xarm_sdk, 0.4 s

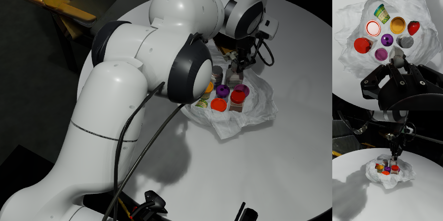R 731 -29 116, -1 -1 -100, 64 77 -2, 32. Camera -90 -233 1101, 48 27 -83, 48 -87 0
arm.set_servo_cartesian([730.6, -28.7, 116.3, -178.9, 0.0, 139.9])
arm.set_gripper_position(312)

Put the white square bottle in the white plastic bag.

arm.set_servo_cartesian([727.4, -27.0, 114.0, -179.9, -0.4, 141.3])
arm.set_gripper_position(441)
